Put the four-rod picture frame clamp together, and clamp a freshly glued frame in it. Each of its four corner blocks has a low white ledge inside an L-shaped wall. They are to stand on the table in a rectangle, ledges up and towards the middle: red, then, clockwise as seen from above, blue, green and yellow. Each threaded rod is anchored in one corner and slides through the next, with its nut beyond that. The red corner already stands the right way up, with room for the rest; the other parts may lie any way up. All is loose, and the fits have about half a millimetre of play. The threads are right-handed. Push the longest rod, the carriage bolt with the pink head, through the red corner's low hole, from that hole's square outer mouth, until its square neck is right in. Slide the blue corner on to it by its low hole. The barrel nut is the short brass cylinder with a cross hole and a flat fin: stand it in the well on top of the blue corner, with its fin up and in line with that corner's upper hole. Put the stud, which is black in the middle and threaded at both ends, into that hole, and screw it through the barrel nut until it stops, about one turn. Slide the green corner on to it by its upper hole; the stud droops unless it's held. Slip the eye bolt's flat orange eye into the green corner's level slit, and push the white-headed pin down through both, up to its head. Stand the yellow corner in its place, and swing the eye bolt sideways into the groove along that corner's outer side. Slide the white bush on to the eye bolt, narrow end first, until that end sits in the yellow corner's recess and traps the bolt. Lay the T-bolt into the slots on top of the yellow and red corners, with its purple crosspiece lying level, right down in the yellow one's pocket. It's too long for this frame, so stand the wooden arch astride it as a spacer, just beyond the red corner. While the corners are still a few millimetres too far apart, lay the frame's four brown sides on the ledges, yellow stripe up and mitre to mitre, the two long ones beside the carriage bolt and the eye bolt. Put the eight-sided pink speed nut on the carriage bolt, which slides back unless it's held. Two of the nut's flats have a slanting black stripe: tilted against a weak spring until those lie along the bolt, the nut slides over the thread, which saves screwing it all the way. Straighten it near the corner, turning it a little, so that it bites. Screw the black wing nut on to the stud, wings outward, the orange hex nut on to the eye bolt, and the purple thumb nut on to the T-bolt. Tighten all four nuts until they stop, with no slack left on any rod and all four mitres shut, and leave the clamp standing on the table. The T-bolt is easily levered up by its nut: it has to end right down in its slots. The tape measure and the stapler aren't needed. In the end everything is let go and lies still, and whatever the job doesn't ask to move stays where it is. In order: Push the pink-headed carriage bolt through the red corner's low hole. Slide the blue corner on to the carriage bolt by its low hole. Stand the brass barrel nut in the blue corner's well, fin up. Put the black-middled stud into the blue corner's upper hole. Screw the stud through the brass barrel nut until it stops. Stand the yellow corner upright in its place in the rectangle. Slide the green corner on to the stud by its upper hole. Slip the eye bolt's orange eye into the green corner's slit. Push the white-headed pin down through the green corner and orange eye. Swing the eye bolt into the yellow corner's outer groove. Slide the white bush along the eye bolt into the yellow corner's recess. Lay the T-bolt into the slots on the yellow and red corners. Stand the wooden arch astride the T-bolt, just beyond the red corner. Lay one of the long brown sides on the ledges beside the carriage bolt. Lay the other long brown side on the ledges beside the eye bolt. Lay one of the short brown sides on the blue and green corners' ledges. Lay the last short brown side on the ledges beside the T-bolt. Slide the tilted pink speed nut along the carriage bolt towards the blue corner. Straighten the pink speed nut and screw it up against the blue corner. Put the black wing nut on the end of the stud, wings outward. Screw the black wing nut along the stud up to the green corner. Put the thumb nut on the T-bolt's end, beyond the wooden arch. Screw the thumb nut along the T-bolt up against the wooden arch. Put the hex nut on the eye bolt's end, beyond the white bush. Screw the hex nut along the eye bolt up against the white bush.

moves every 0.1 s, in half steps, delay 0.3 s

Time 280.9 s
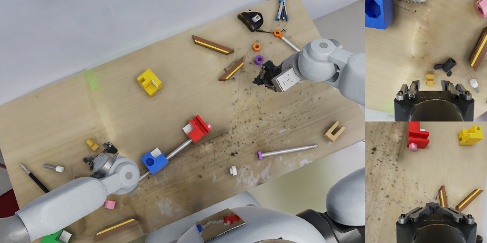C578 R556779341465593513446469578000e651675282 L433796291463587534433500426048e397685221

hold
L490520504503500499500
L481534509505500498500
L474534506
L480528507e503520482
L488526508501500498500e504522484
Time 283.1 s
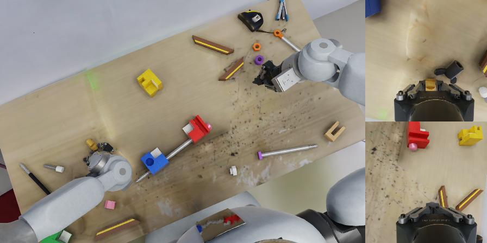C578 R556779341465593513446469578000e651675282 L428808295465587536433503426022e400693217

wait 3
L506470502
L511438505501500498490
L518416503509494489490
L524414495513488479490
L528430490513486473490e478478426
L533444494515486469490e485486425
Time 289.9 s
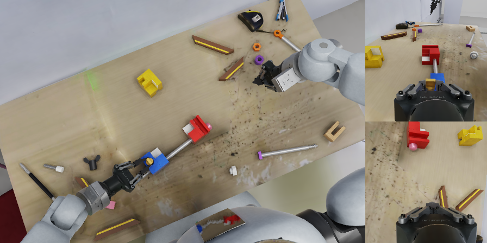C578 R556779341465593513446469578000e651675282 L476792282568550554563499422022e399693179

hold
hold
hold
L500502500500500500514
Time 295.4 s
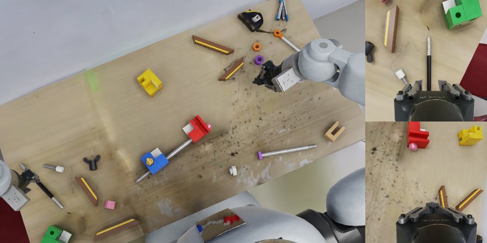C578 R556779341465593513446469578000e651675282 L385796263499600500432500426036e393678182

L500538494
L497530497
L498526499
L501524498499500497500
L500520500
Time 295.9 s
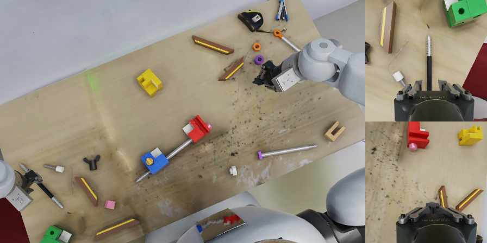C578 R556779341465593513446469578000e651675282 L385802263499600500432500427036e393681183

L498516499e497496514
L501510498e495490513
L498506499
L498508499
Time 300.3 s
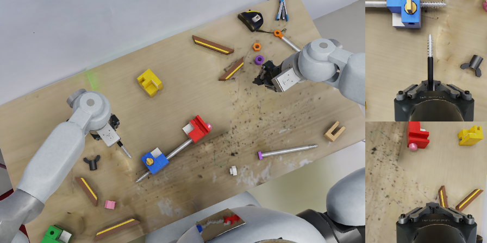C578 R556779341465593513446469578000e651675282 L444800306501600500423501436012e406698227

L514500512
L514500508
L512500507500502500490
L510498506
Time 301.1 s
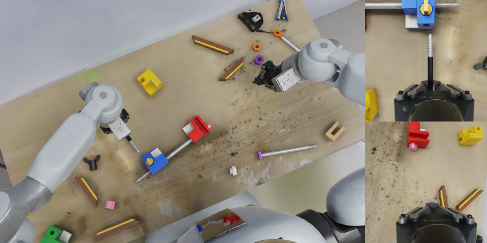C578 R556779341465593513446469578000e651675282 L451801310501600500422501437012e409697234

L504498502
hold
hold
hold
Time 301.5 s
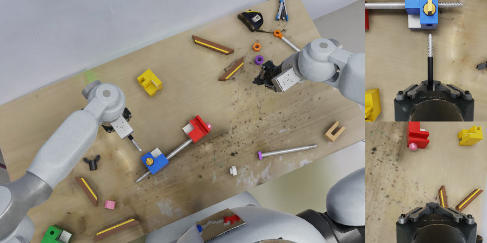C578 R556779341465593513446469578000e651675282 L452801311500600500422500437012e409695236

L509498495
L515498489
L518500483
L515502480
L509500484e493486501
L506500490e493484506
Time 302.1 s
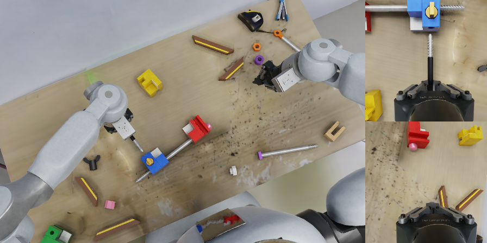C578 R556779341465593513446469578000e651675282 L454800310500600501422501437012e409695236

L504498495
L507500492
L507500492
L505502489
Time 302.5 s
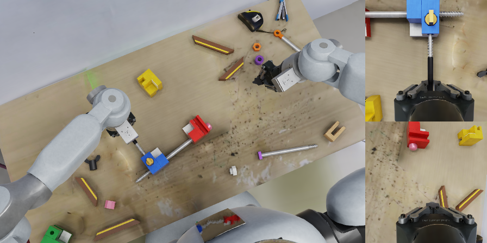C578 R556779341465593513446469578000e651675282 L455800308500600500422500437012e408694236

L505502489e496486505
L504500491e495484507
L504498495
L507500494
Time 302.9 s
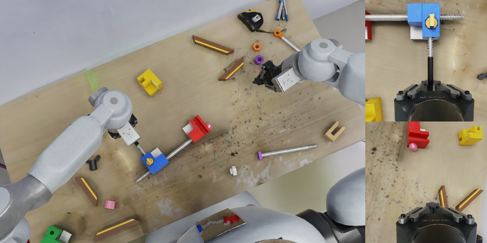C578 R556779341465593513446469578000e651675282 L457800306501600500422501437012e408694236

L507500492
L506500490
L506500492
L504502495e498492504
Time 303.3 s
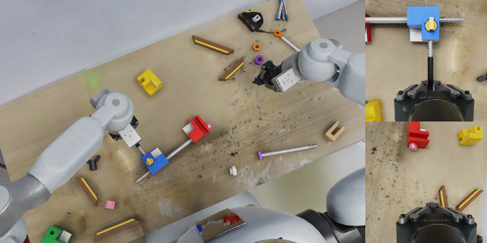C578 R556779341465593513446469578000e651675282 L457800305500600501422500437012e407692236

Le498492504
hold
hold
hold
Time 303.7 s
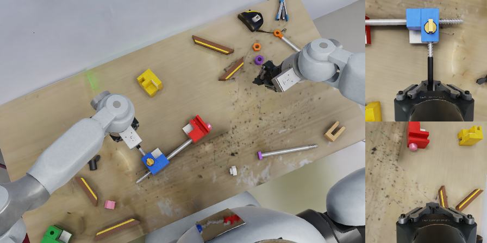C578 R556779341465593513446469578000e651675282 L458800304500600500422500437012e407691236

L509498495
L513498490
L509500489
L509500489
L507500488
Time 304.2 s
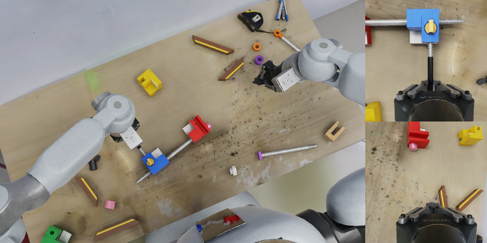C578 R556779341465593513446469578000e651675282 L459800304500600501422501437012e407691236

L509500489
L506502492e498488506
L504500491e497486507
L503500493
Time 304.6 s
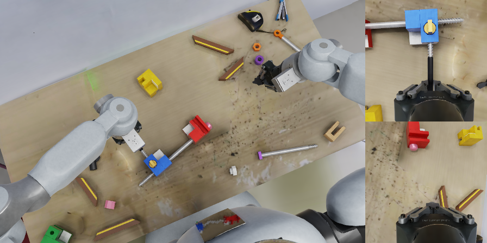C578 R556779341465593513446469578000e651675282 L460800302500600501422501437012e407691236

L506500490
L503500493
L502500494
hold
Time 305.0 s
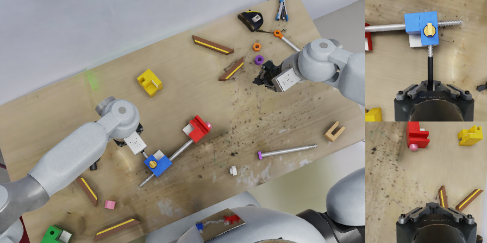C578 R556779341465593513446469578000e651675282 L461800300500600501422501437012e406690237

hold
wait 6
L502500496505500493490
L500500494510500487490
L500502494515500478490
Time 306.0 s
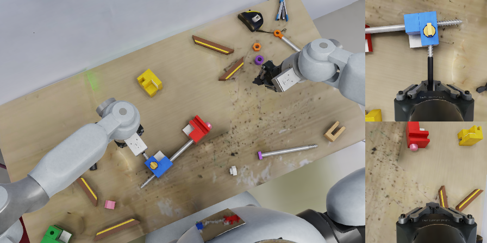C578 R556779341465593513446469578000e651675282 L462800300500600500422501437012e405690235

L499502497520500473490
L496502498522500472490
L494502498522500472490
L493504497522498472490
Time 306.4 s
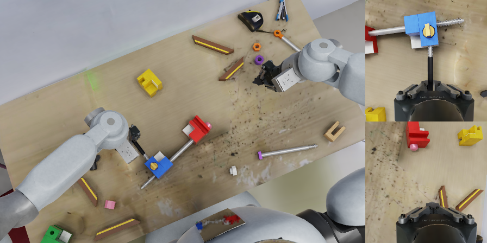C578 R556779341465593513446469578000e651675282 L462800299513599509423516438012e401689227

L490506498522498472490
L490506498522500472490
L487508499522500472490e498510443
L486510498522498472490e503514451
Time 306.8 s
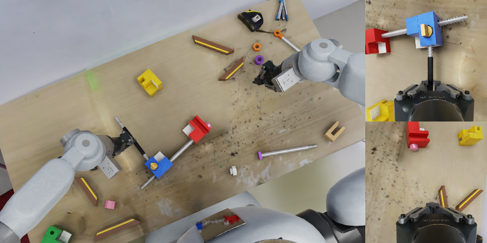C578 R556779341465593513446469578000e651675282 L462800299534590526430543443012e396687211

L484512498520496473490
L483512499520498473490
L481512499521498474504
L481514499521498474500
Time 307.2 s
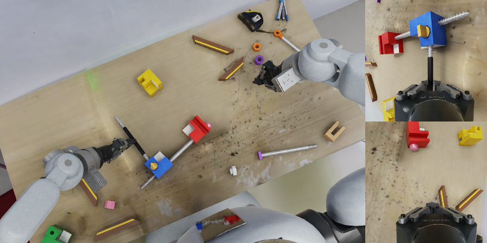C578 R556779341465593513446469578000e651675282 L463800299551576539440565452012e395688201

L484516498521498474490
L484516498519498475490
L486516497519500475504
L486516497521500476500
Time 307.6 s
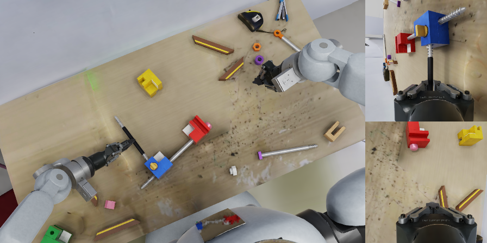C578 R556779341465593513446469578000e651675282 L462800300567552552460585467012e397693199

L486516497521498476490
L494508498515498480490
L503498499510498487504
L502498501504500495500
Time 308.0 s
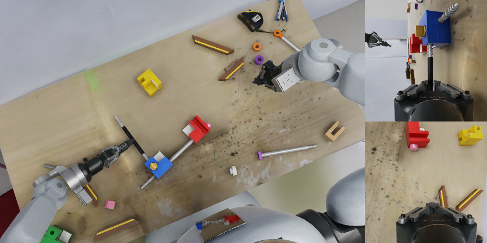C578 R556779341465593513446469578000e651675282 L462799300576527559479596482012e403703202

L500500500503500499490
L499500502
hold
hold
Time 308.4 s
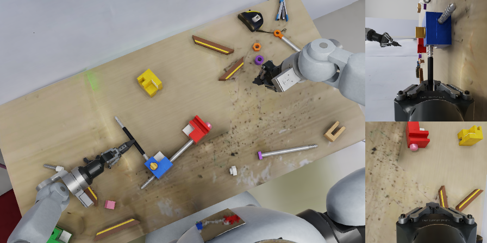C578 R556779341465593513446469578000e651675282 L462799299578517561488599488012e407708205

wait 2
L499500502500500500514
L500500500500500500513
L500500500500500500510
hold
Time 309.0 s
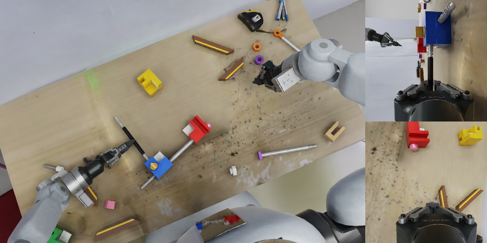C578 R556779341465593513446469578000e651675282 L462799299578517561488599489012e407709205

hold
hold
hold
hold
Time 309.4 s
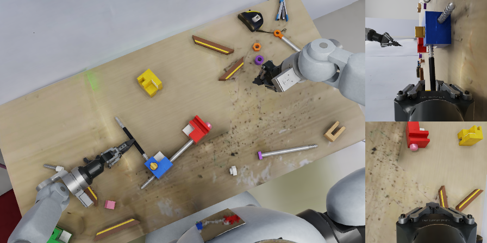C578 R556779341465593513446469578000e651675282 L462799300578517561488599489024e407708205

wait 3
L511492500493500506506
L519484501488500513506
L519476501484500517500
L520484499478500521500
L516488498476500522500
L517488496478500523500
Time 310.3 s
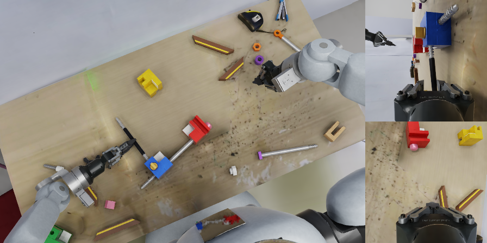C578 R556779341465593513446469578000e651675282 L463799299575527560480596481029e403703202

L515488495477500525500
L515490495477498525500
L513490499478500523500
L511494494475500524500
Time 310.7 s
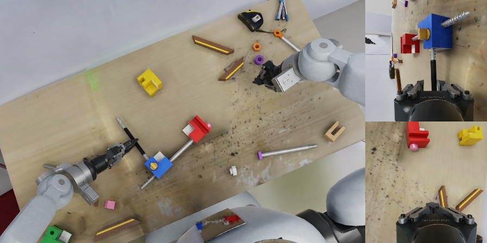C578 R556779341465593513446469578000e651675282 L464800299568549554465587466030e398694197

L505496498476500527500
L509494495479500526500e503504519
L510496497479500526500e506512526
L510498496477500525500
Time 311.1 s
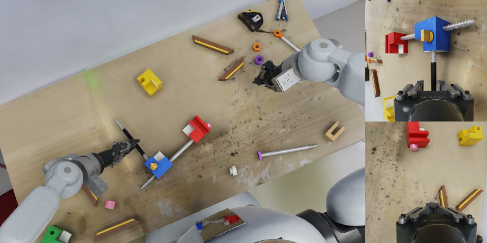C578 R556779341465593513446469578000e651675282 L465800297555571543450570449030e395689198

L509496499477500525500
L504496500479500526500
L504500495478500528500
L504502491476500527500
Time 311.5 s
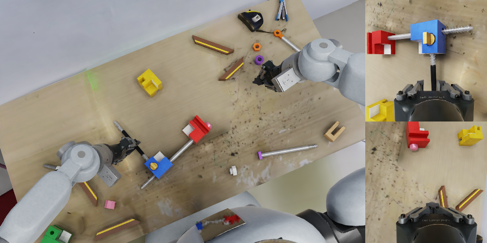C578 R556779341465593513446469578000e651675282 L465801296536589527437545437030e397691206

L504502491481500520500
L497502492487500516500e519518534
L495504491492500510500e512514513
hold
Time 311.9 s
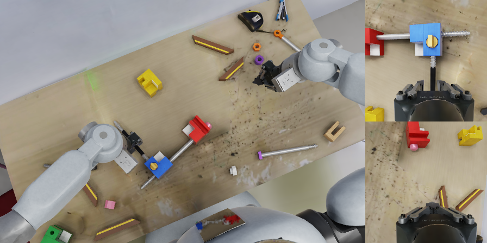C578 R556779341465593513446469578000e651675282 L465801295518598511431521431030e400694218

L496502498500498500478
L498500499500500500478
L498500499500500500486
L498500499500500500495
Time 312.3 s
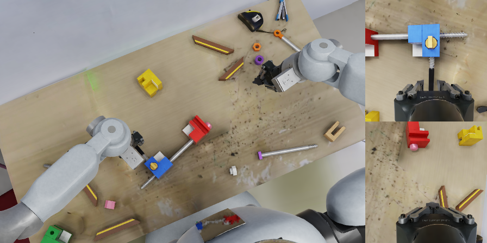C578 R556779341465593513446469578000e651675282 L465801294512599507430513430030e402696222

hold
hold
L500500496504500495490
L499500493511500489490
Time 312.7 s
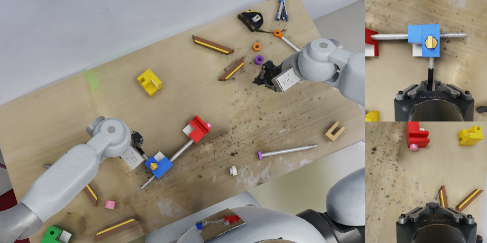C578 R556779341465593513446469578000e651675282 L465802294512599507430514430012e402696221

L499502493518498482504
L499504493523498475500
L497506492524500473490
L497506492523500475490
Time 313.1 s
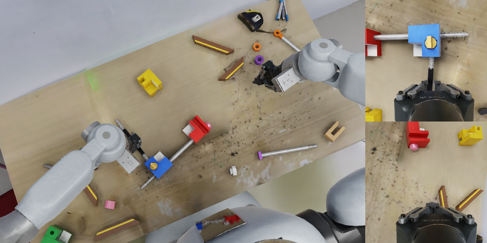C578 R556779341465593513446469578000e651675282 L465801294518597514431523431012e400694216

L495508491523498475504
L492510493523498475500
L490512492521498474490
L488512493521498474490
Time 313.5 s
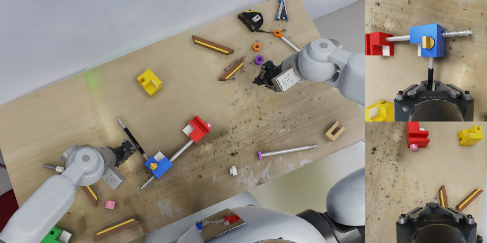C578 R556779341465593513446469578000e651675282 L465801294537587532439549438012e396691201

L488512493522498477504e508514464
L488514493522496477500e511522472
L485516494522496477490
L485516494522498477490
